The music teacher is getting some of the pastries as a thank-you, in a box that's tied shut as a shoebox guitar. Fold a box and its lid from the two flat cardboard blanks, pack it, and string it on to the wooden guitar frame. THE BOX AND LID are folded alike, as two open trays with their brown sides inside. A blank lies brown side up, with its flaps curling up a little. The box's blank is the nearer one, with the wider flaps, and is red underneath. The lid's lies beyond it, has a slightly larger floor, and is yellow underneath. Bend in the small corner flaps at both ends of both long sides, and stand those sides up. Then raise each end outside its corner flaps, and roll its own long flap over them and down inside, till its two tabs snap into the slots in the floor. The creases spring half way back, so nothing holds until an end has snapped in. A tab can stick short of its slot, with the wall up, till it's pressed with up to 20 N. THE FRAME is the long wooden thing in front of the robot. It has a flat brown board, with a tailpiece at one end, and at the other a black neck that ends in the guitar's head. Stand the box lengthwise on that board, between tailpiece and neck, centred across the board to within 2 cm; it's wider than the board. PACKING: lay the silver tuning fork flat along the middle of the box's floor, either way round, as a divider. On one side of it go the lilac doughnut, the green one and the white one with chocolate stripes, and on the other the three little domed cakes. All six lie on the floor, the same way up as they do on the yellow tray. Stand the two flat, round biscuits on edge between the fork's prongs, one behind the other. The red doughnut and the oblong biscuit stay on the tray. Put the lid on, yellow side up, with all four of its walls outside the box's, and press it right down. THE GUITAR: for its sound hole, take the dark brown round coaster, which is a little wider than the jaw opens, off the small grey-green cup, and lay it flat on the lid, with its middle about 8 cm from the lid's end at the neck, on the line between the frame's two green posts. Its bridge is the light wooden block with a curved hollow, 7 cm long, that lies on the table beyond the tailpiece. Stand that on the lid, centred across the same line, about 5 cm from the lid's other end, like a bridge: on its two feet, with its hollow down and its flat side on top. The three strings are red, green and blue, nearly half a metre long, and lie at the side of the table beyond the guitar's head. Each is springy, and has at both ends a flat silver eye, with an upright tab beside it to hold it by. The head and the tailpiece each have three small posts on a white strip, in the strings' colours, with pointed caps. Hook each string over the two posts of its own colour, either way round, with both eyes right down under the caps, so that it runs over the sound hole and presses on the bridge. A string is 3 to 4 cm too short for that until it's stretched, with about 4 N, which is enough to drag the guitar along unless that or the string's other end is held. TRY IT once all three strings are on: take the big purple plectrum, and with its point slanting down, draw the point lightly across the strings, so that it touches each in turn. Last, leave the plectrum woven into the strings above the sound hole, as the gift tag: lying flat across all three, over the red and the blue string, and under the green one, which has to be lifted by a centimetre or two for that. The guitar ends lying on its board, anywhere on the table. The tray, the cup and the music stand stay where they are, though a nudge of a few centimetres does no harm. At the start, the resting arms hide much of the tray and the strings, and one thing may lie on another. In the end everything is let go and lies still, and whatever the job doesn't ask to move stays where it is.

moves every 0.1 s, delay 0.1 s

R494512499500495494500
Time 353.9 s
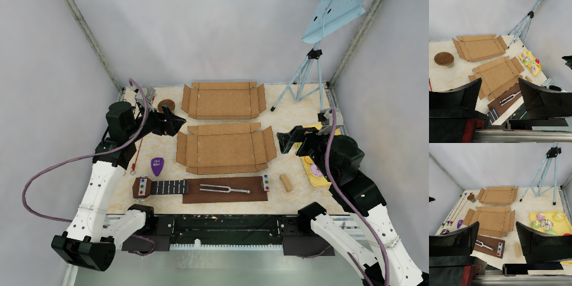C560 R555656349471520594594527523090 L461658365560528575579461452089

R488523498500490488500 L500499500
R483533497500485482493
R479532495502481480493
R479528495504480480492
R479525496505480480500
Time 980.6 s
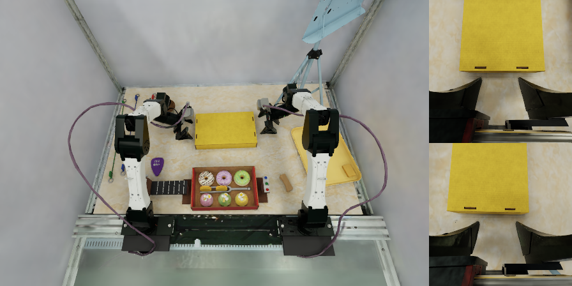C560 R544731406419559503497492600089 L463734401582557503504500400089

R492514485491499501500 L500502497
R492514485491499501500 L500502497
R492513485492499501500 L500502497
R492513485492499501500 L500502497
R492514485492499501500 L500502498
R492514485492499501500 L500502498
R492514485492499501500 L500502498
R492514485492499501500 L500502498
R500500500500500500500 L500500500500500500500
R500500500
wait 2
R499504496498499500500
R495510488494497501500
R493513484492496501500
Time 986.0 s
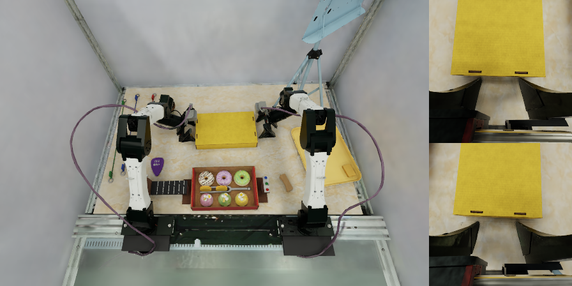C560 R542735402419558496494499600089 L467737399582557503505497400089

L500493502
L499492502
L500492502
L499493502
L500493502
R495500499 L499492502
R490500498 L500493502
R489500498 L499493502
R489500499 L502492502
R491500498 L503492503
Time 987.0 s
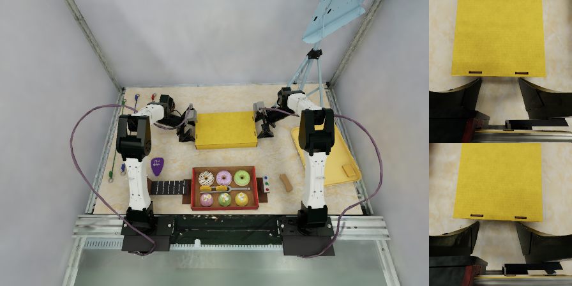C560 R539735402419558495492498600089 L467737399582557503506497400089

R489499496 L505492503
R490499495 L507491503
R492499493 L510491503
R493499492 L510491503
R493499492 L510491503
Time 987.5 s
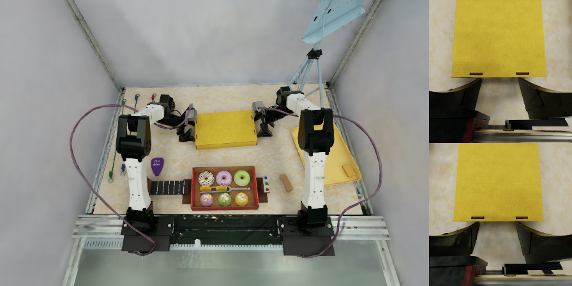C560 R538735404419558497494497600089 L466737399581558504507497400089

R493499492 L510491503503501498500
R493499492 L510491503503501498500
R493499492 L510491503503502498500
R493499492 L510491503503502498500
R493497493 L510491502503502498500
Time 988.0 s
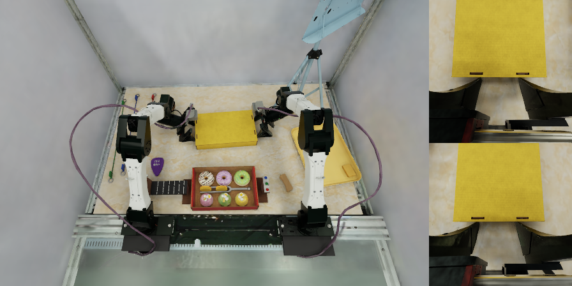C560 R538736403419559496494498600089 L466737399581559504508497400089

R493494495 L510491503503502498500
R493493497 L510491502503502498500
R493493497 L510491502503502498500
R493492497 L510491502503502498500
R493492497 L510491502503502498500
R493492497 L510491502503502498500
R493492497 L509491502503502498500
R493492497 L509491502503502498500
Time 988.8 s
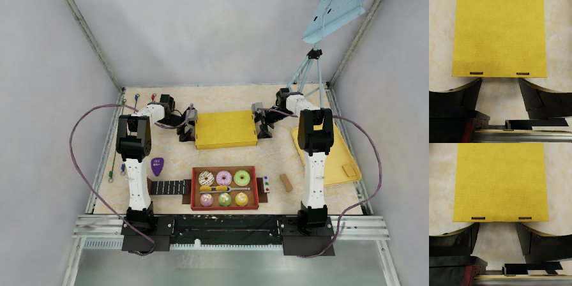C560 R538737402419559496495499600089 L466737399580559504508497400089

R493492497 L509492502502502497500
R493492498 L509492502502502497500
R493493498 L509492502502502497500
R493493498500499503500 L509492502502502497500
R493493499500499503500 L509492502502502497500
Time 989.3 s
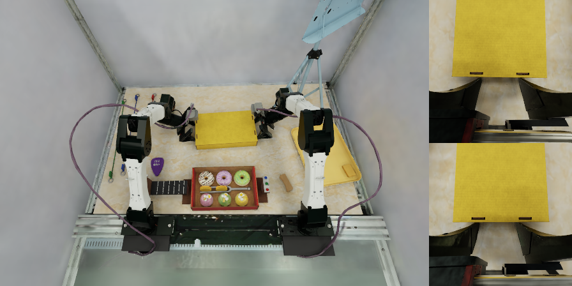C560 R539737402421561496495500600089 L467737399580560504508497400089

R493493498500499503500 L509492502502502497500
R493493498500499503500 L509491502502502497500
R493492498500499503500 L508492502502502497500
R493492498500499503500 L508492502502502497500
R493492499500499504500 L508492502502502497500
R493489498500499504500 L508488502502502497500
R493485498500499504500 L508484502502502497500
R493479498500499503500 L508479501502502497500
R493474497500499504500 L507474501502501497500
R493464495501499504500 L507464498502501496500
R492455493501499505500 L506456496503501496500
R492450490501499505500 L505452494502501496500
R492449488500499505500 L505451492501501496500
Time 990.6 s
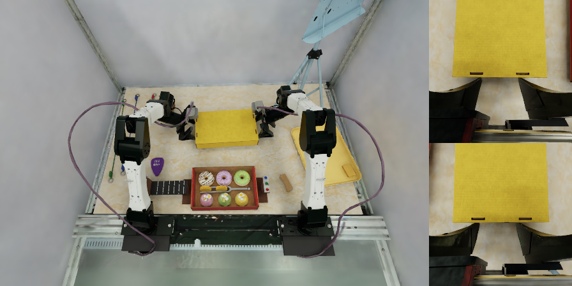C560 R539731400421561497495499600089 L467729398580560504507498400089

R492451486499499505500 L505454489500501497500
R491454483499499504500 L504457486500501497500
R491457475498498504500 L503463477499501496500
R490459469498498504500 L502467470498500496500
R489469459496499503500 L501479460496500495500
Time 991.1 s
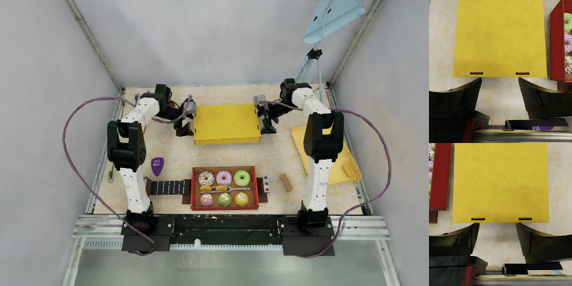C560 R539716396421561498495497600089 L467714394580560506506501400089

R489481451493499503500 L500491452493501495500
R488489448493499502500 L500500451492501495500
R489493452494499502500 L501502452493501494500
R489493454496499502500 L501501454495501493500
R489492456497499502500 L502497456496500492500
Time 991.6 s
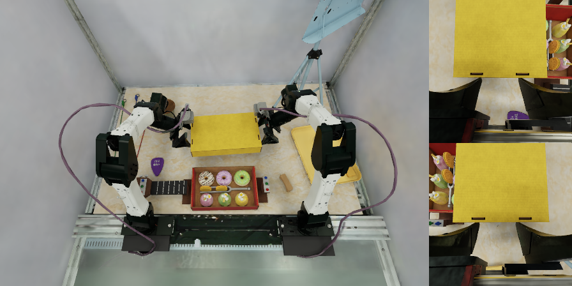C560 R538710377422563494495504600089 L466711375580560502506495400089

R490492458498499502500 L502495459497500491500
R491492459498499502500 L503495460497500491500
R491493459498499502500 L503496460497500490500
R492494459497500502500 L504495460497500490500
R492495458496500502500 L504495460496500489500
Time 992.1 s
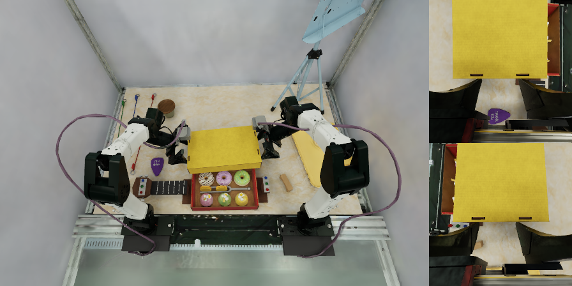C560 R536708359424564491495507600089 L464712356580560499506491401089

R493495461496500502500 L504494463496500489500
R493497472496500502500 L505494473496500489500
R494498477496500503500 L505495477496499490500
R494499480496499503500 L506496481496499490500
R494500480496499503500 L506497480496499490500
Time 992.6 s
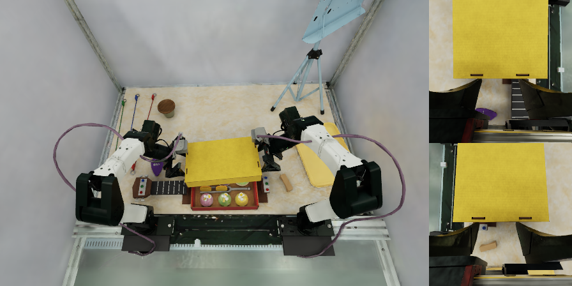C560 R535707345425565490496510599089 L463712343581559498505490401090

R494498485498499503500 L506496485496499490500
R494497488498499503500 L507496489496499490500
R495498490498499503500 L507496491496499490500
R495499491498499503500 L507496491496499490500
R495499491497499504500 L507496491496499490500
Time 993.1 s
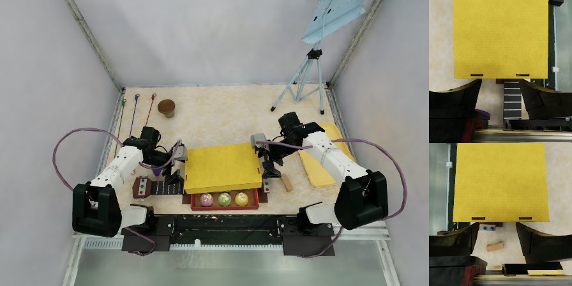C560 R534707339426567489496512599089 L463713337581558498505489401090

R495499491498499504500 L507495492496499490500
R495499491498499504500 L507495492496499490500
R495499493498499504500 L507495494496499490500
R494498497498499504500 L507495497496499491500
R494498500499499504500 L506495500496498491500
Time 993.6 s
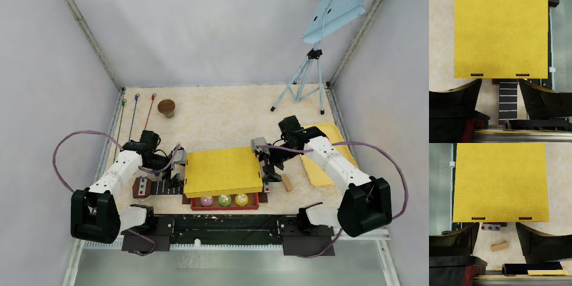C560 R535707336427567489497513599089 L463713334582557497505488401090

R494498501498499504500 L506495501496498491500
R494498501499498505500 L506495501496498491500
R494498502499498505500 L506494501497499491500
R494497502499498505500 L506494501497499491500
R494497502499499505500 L506494501497499491500
R494497502499499505500 L506494501497499491500
R494498502499498505500 L506494501497499491500
R493497502499498505500 L506494501497499491500
R493497502499498505500 L506495501497499492500
R493497502499498506500 L506495501497499492500
R493497503499498506500 L506495501497499492500
R493500499499498506500 L505498498497499492500
